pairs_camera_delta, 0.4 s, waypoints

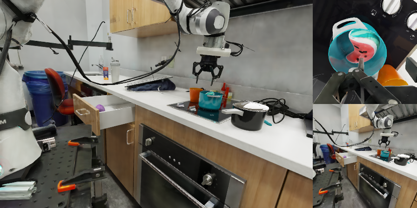R 243 -105 782, -8 91 41, -95 -20 26, 68. Camera 229, 6 -96 -27

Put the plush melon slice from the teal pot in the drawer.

position x=+33 y=+12 z=-1 rotation rx=-2.4 ry=+3.4 rz=-0.6 grip=-1
